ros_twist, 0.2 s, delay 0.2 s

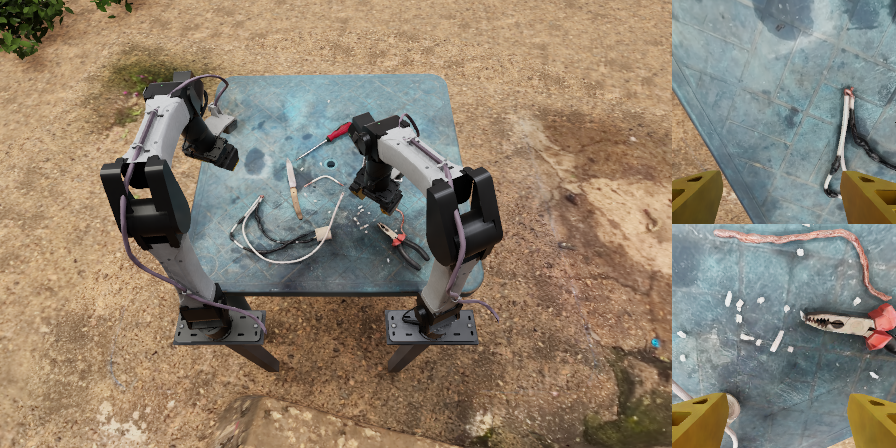R 281 -122 117, 0 0 -100, -61 -79 0, 59. L 380 269 158, 15 -6 -99, -38 -92 0, 60. Camera -192 -46 885, 47 2 -88, 0 -100 -2

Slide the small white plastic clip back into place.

right_twist: {linear: {x: -0.009, y: 0.022, z: -0.099}, angular: {x: -0.02, y: 0.01, z: -0.67}}
right_gripper: {position: 0.025}
left_twist: {linear: {x: 0.000, y: 0.000, z: 0.000}, angular: {x: 0.00, y: 0.00, z: 0.00}}
left_gripper: {position: 0.060}
